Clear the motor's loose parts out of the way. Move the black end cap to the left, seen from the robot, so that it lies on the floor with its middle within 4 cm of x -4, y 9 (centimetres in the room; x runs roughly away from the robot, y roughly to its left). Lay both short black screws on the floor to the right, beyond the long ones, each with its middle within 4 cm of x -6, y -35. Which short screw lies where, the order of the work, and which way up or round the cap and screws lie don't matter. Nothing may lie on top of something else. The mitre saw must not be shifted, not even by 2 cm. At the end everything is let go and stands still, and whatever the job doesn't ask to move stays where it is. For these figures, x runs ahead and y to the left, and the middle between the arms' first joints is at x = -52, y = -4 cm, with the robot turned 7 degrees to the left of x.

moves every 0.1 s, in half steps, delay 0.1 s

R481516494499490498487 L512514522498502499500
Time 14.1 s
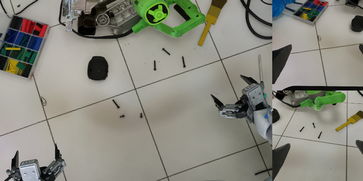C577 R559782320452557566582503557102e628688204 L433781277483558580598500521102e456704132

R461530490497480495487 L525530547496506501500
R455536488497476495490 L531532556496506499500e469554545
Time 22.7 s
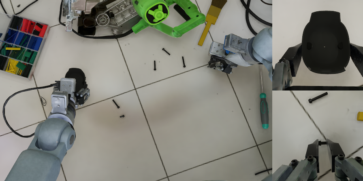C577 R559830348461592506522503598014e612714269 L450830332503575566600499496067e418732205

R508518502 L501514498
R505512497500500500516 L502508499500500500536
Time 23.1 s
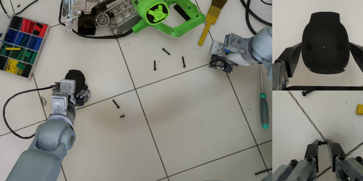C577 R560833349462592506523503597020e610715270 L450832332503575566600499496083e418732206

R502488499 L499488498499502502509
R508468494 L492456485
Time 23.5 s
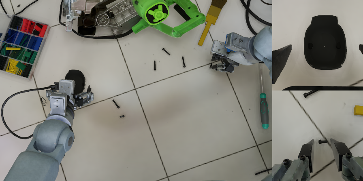C577 R561828348462593506523503597028e613713268 L448826330503576565600500495101e415731202

R525436474 L474408448
R533438466 L471412439
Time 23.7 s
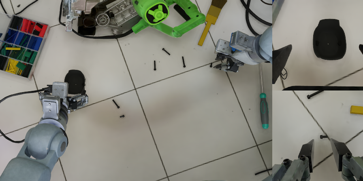C577 R563822346462592506523503597028e618709266 L445818325503576565600500495101e410727196

R536442463 L469412436
R522468475 L485446462
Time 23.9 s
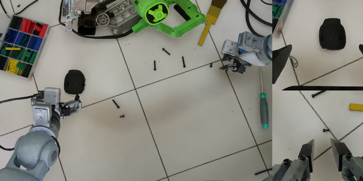C577 R568814342462592506523503597028e624703263 L441807317503576565600500495101e404722188

R507492490 L500480487
R497502495 L505500497
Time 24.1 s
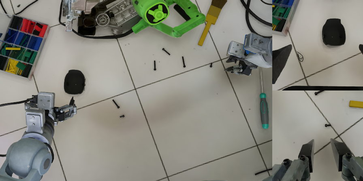C577 R569813342463593506522503597028e626701262 L440805316503575566600500495101e402720186

L501504496
hold
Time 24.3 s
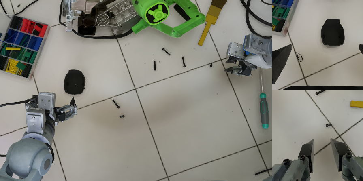C577 R569813341463593506522503597028e626701261 L441804316503575566600500495101e402720186

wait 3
R459516483498494506500e487516502
R352546438496474520500e456554507
R228566379495448536500e418592517
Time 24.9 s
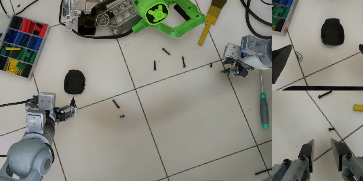C577 R562815339459591504518504598028e623704262 L441805316503575566600500495101e402720186

R298542407496462526500e440564513
R285518396499458529500e430560518
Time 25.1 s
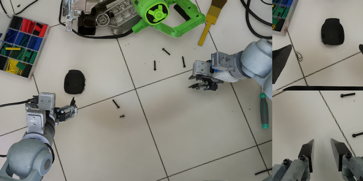C577 R535821326448585495501507600028e616712263 L441805316503575566600500495101e402720186

R257500386504448535500e413562525
R310496398498462527500e432548517
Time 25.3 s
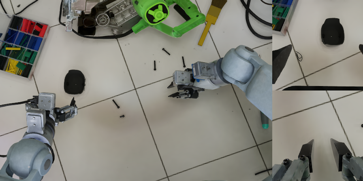C577 R515822318441580488485505599028e610718265 L441805316503575566600500495101e402720186

R410496445501480511500e465520512
R472500487503492503500e488506507
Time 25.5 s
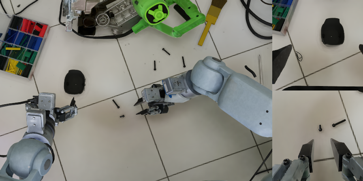C577 R498822308437575480473503596028e602723266 L441805316503575566600500495101e402720186

R479498485501494502500
R504502501
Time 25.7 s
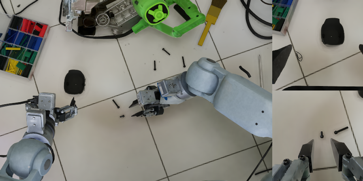C577 R494821306436574479471502596028e601723267 L441805316503575566600500495101e402720186

R504502501
hold
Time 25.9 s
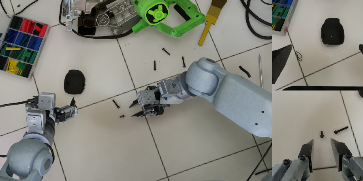C577 R495822306436574479471502596028e601724267 L441805316503575566600500495101e402720186

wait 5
R476514495
R454528488
R450546485
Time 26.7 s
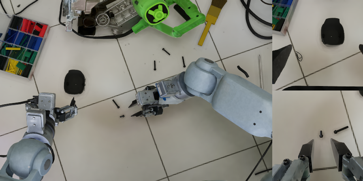C577 R492823306437574479470502595028e599725267 L441805316503575566600500495101e402720186

R469560491
R490550497
